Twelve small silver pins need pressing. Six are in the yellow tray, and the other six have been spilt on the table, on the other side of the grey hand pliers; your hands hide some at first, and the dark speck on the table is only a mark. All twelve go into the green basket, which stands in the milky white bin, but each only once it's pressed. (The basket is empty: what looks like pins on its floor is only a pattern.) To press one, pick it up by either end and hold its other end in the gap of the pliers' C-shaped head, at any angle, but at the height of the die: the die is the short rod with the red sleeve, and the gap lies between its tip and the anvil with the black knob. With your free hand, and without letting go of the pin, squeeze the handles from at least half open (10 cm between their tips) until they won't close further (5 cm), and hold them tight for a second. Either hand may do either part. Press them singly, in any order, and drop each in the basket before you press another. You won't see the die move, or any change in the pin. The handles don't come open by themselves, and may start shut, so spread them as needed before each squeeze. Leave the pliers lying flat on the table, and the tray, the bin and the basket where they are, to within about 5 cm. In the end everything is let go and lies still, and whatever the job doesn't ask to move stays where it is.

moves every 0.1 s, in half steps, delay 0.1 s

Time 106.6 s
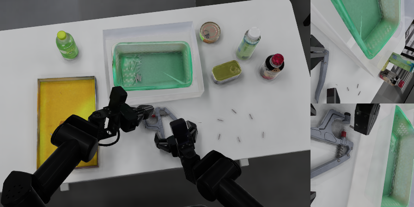C575 R514841324472564571593500537107e584771227 L497831335578550538558463428003e424755249

R501510496 L500518498
R499508496 L501516496
R499508496 L501518496
R499508496 L501518496
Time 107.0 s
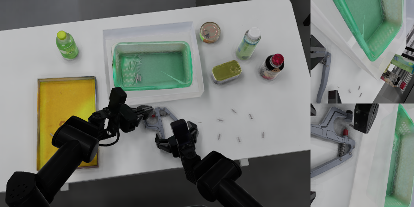C575 R514842324472564571593500537107e584771227 L496834335578550538559463428003e426756250

R499508496 L501514496
R497504496 L500508498
R497502496 L500504498
R496502498
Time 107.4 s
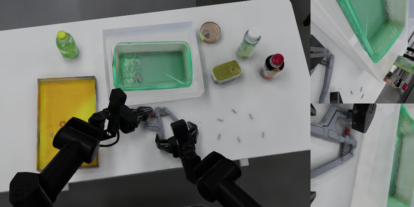C575 R514843324472564571593500537107e584771227 L496836335578550538559463428003e428756250

R498502498
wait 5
R499498496500500500494
R501494494500498500494
R501494494500498500488
R502496496500498498488
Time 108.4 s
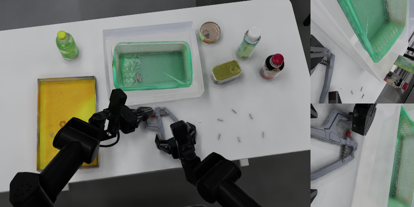C575 R514843323471564571593500537101e584771227 L496836335578550538559463428003e428756250

R502496496500500500488
R502494496500500500488
R502496496500498500488
R504496497500498500488
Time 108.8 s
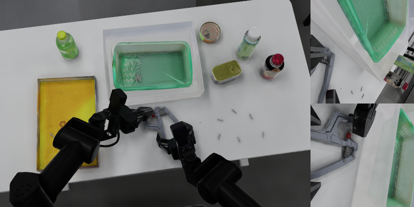C575 R514842322470564571592500538085e585771226 L496836335578550538559463428003e428756250

R504496497500500498488
R504496497500500498488
R502498498500498500488
R502498498500498500488
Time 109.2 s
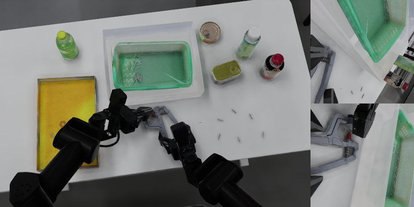C575 R514841321470564571592500539069e586771226 L496836335578550538559463428003e428756250

R504498499500498500488
R502496498500498500488
R502498498498500500488
R502498498498500500488
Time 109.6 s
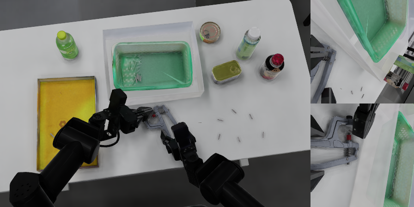C575 R514840321469564570592500540055e587771226 L496836335578550538559463428003e428756250

R502500500500500500488
R504500501500500500494
R502500500500500500494
R502500500500500498494
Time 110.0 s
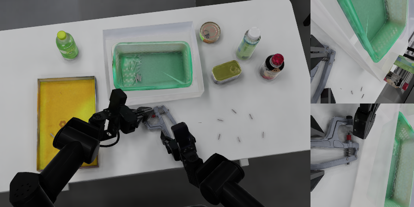C575 R514840321469564570592501540055e587771226 L496836335578550538559463428003e428756250

R502500500500500498460 L499500496500500500490
L497500494
L497502496
L496502499
